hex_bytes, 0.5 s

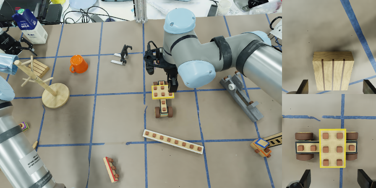R 81 645 346, 0 100 -2, -3 2 100, 76. L -608 749 538, 43 87 -26, 51 0 86, 86. Camera 802, -5 91 42, 100 5 0

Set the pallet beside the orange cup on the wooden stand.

8008008008008008002327FA7E98B980080080004A
